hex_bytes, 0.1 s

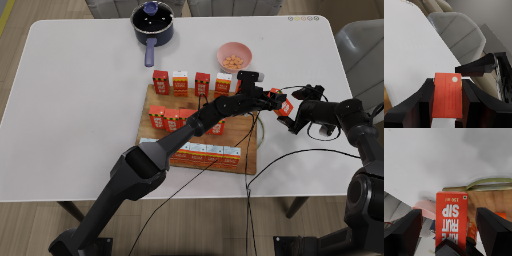R 295 739 419, -34 77 54, -54 31 -78, 71. L 251 717 445, 84 36 40, 54 -59 -60, 30. Camera 863, 0 90 43, 100 0 0

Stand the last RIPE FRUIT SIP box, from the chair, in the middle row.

7D18337C47F58286A91BE7DE8407A17977639ACB37
